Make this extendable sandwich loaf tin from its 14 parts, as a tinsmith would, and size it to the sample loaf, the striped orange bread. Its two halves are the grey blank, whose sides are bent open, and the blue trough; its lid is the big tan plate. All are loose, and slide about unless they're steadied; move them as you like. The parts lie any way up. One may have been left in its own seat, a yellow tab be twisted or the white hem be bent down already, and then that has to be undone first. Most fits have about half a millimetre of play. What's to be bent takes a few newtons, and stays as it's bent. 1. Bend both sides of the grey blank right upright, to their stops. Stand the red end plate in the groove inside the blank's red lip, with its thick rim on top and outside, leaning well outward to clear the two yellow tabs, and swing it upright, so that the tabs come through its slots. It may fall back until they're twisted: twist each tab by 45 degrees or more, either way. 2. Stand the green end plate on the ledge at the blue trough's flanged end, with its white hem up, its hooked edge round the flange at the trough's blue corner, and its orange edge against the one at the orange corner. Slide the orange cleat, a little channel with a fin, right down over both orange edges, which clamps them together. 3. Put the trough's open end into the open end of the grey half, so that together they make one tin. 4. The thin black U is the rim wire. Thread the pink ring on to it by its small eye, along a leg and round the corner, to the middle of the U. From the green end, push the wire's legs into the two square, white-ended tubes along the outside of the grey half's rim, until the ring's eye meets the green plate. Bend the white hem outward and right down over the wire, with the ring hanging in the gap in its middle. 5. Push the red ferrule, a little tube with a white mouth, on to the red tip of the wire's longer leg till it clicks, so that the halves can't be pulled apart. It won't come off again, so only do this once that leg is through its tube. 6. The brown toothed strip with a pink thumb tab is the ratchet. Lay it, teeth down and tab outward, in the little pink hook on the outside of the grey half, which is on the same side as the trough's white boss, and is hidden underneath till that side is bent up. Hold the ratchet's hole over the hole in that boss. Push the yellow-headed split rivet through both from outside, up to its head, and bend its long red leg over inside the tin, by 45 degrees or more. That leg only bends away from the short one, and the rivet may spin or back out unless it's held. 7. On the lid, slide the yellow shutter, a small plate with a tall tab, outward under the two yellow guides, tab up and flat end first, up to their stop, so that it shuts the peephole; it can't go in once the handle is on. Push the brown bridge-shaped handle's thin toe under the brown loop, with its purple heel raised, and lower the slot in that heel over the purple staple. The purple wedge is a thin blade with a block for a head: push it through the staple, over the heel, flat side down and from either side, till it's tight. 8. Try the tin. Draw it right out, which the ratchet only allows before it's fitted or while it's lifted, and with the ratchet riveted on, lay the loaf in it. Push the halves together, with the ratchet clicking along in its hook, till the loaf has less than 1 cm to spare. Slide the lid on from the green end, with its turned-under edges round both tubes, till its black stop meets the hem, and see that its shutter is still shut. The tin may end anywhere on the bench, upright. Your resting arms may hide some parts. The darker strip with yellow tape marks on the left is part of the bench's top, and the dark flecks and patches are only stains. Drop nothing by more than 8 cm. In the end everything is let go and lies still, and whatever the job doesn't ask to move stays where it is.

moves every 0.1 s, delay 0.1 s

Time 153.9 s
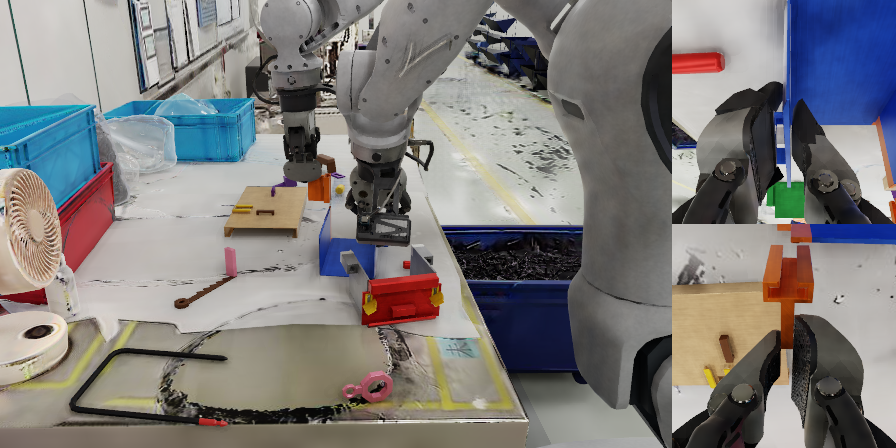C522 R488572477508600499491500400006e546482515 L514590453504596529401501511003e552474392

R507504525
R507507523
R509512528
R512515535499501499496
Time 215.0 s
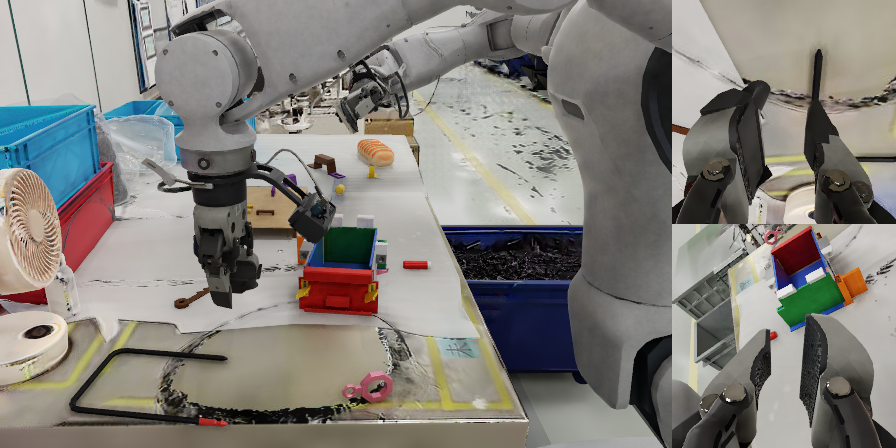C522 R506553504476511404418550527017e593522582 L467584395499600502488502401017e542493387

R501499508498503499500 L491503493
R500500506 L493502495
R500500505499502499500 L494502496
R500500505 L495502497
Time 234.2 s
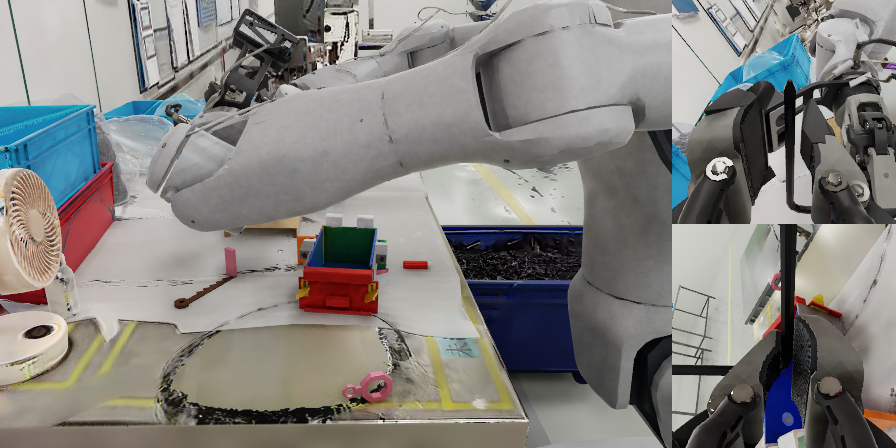C522 R476568452495518402449584518006e544532546 L473533446502483598587549507013e543518363

L507508467493499501500
L516506472487500503500e518486467
L524505479483501504500e523479463
L527498482483501506500
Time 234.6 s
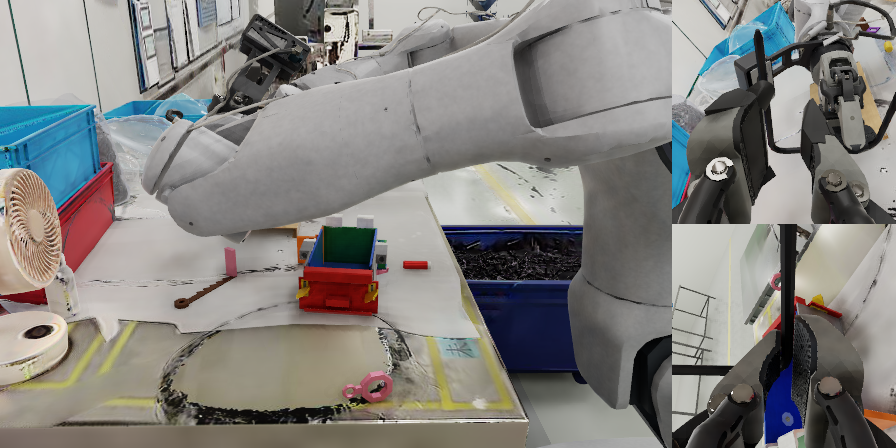C522 R476568452495518402449584518006e544532546 L478537435503500600585553498013e548513353

L527500483482501506500
L526504482482502505500
L525506481482503505500
L524508481482503505500
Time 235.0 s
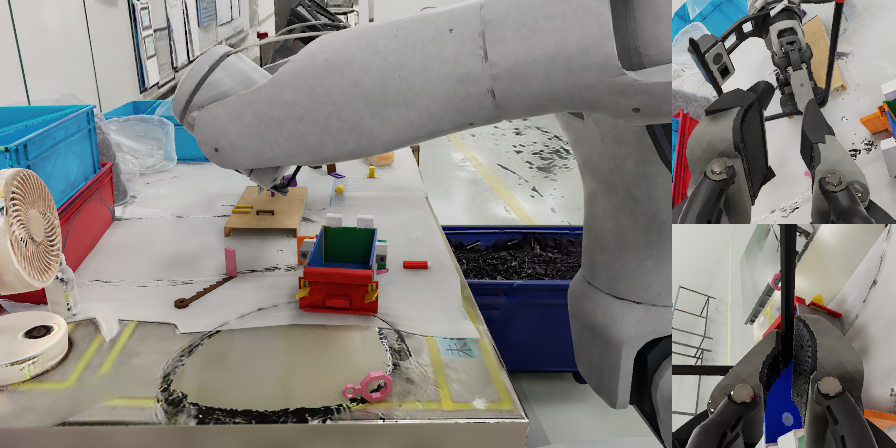C522 R476568452495518402449584518006e544532546 L489539427505526596580557481013e557504343

L524509482482503506500
L523511481482505506500
L522511481482506505500
L520512481483506505500
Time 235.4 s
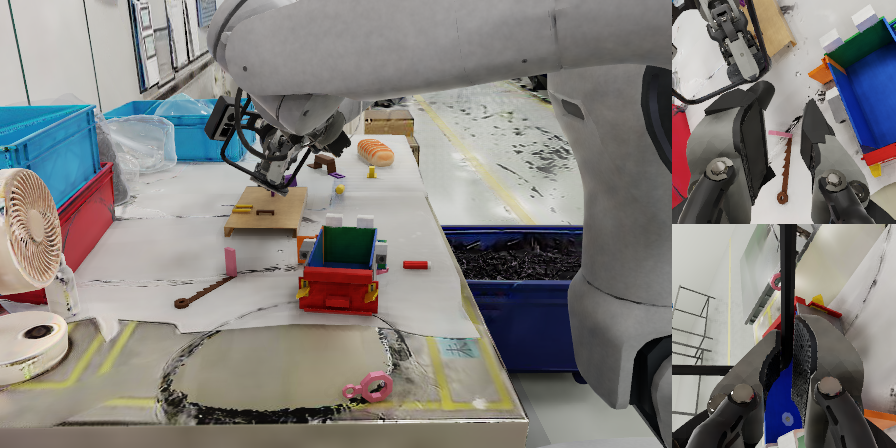C522 R476568452495518402449584518006e544532546 L498544419508551586573556460013e564497338

L519513481483506505500
L518515479483507504500
L518515478483508503500e507479505
L516516478483508502508e505477508
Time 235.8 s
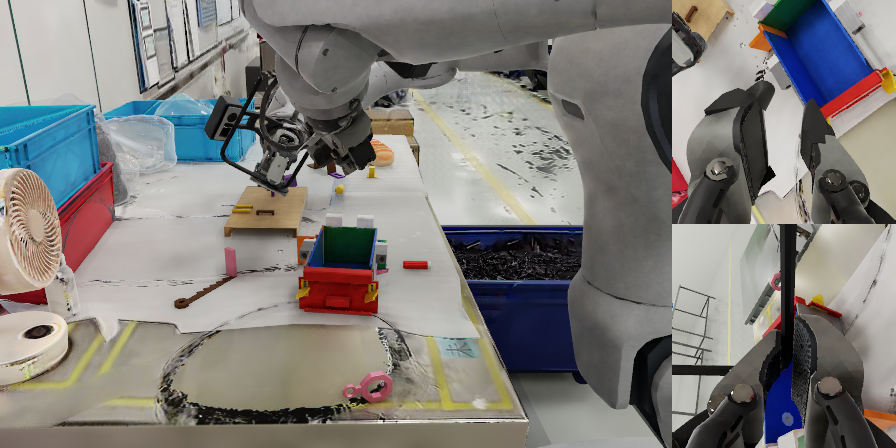C522 R476568452495518402449584518006e544532546 L505551411511570570564549441013e568491337

L515516477483509502508
L513517476483509503507
L511519476483509504500
L510520475483508505500
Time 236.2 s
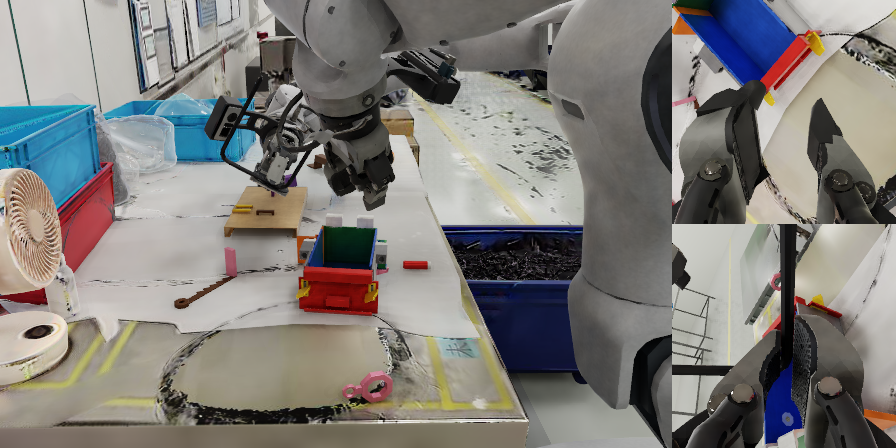C522 R476568452495518402449584518006e544532546 L510558400515586549553535423022e570484340

L509521474483507506500e507484506
L506523473484507507500e506485506
L505524471484508506500
L504516482490504503500
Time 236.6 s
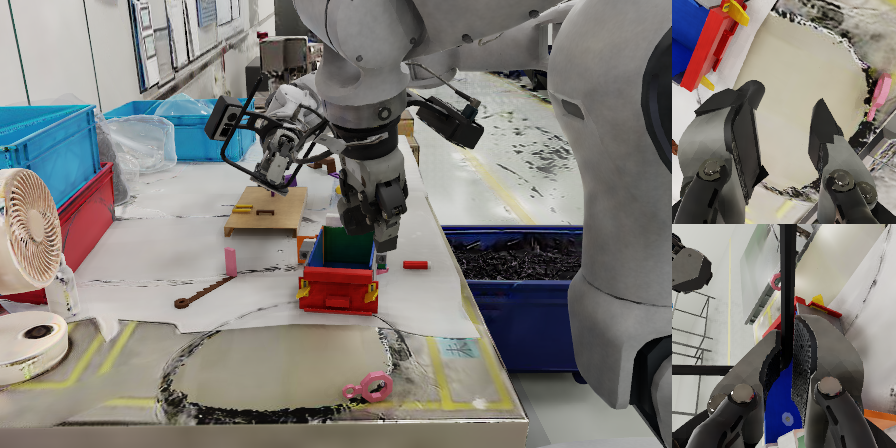C522 R476568452495518402449584518006e544532546 L512567389510596526542520411022e572480341

L502517484492504504500
L501522480490506505500
L503524479490505504500e500496504
L502514488494503502500e499494505
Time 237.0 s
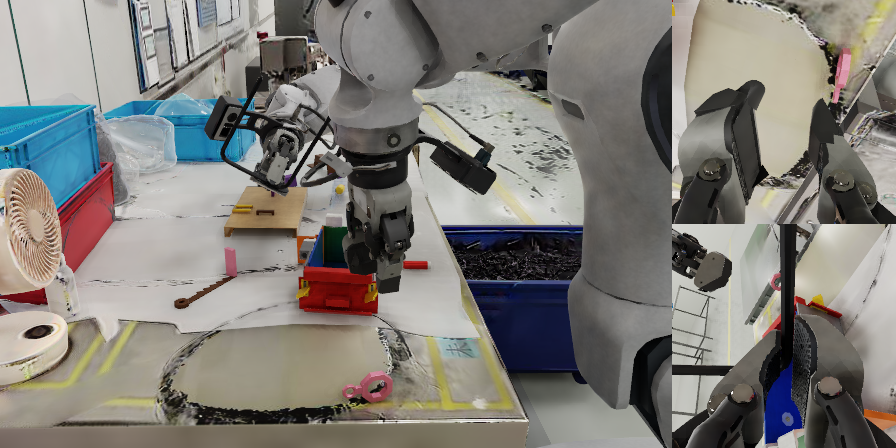C522 R476568452495518402449584518006e544532546 L512575382504599514535511407022e572479341

L501511490495502502500
L499512489495503503500
L501513489495503502500
L501511491496502501500
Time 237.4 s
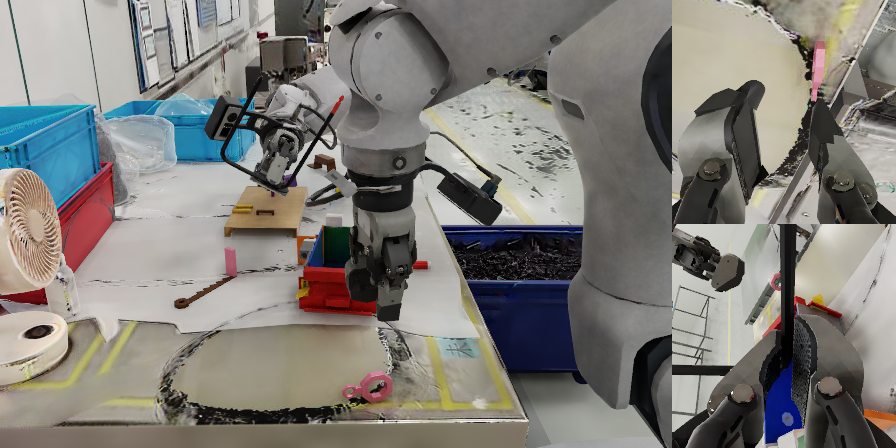C522 R476568452495518402449584518006e544532546 L512579378501600507531506405022e572479342

L501509493497502501500
L500508494498502501500e498495505
L500507495498501501500e498495506
L500505493497501501500
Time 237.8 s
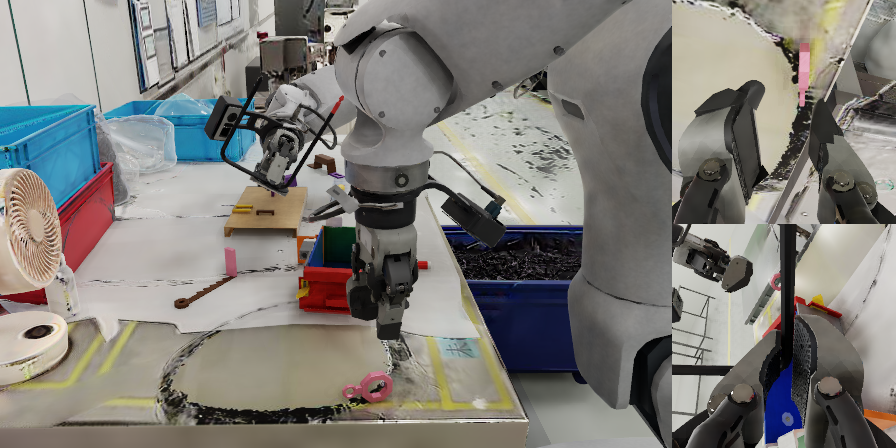C522 R476568452495518402449584518006e544532546 L511582376500600504528503404022e571478343

L501505494
L500505495498501501500
L500504497
L501502498
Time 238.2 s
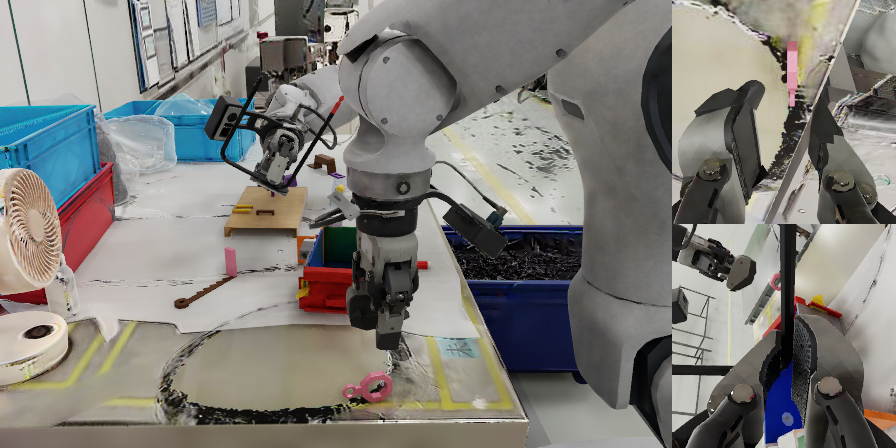C522 R476568452495518402449584518006e544532546 L511584374499600501527502404022e571478344

L500501498
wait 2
L500513499
L500522499
L501524499
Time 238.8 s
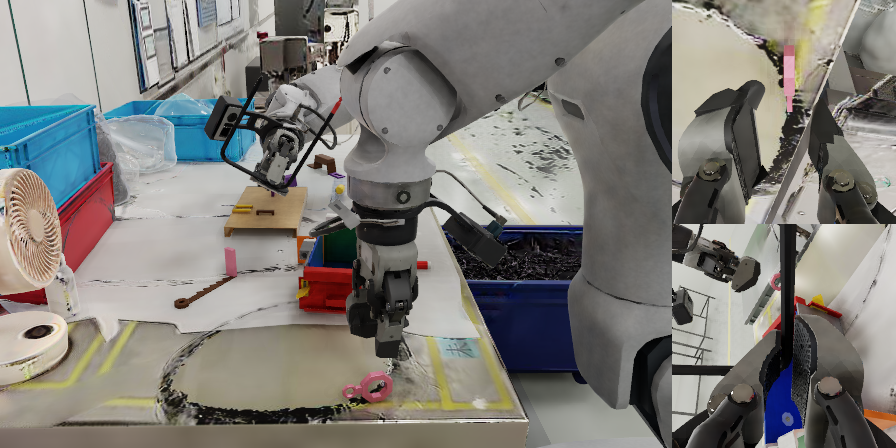C522 R476568452495518402449584518006e544532546 L511588374498600500527501404022e569479343

L500516500
L500513500
L499512501
L500511501
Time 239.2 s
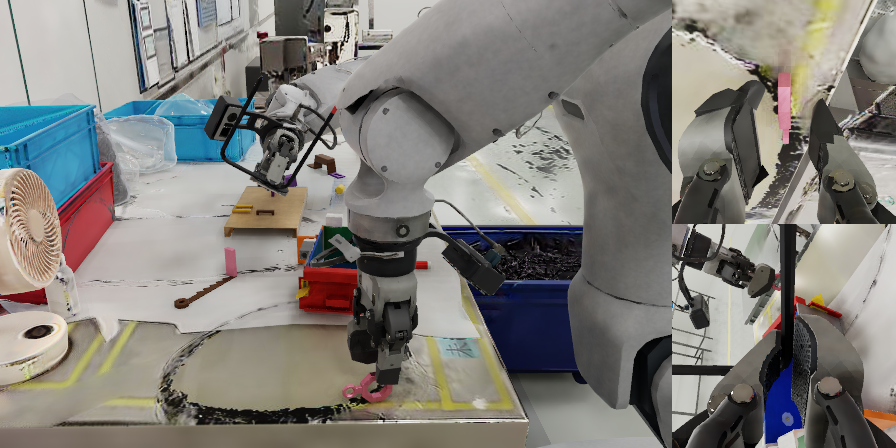C522 R476568452495518402449584518006e544532546 L511594373499600501527501404022e567483343

L500508501
L499507501
L499505501
L500505501
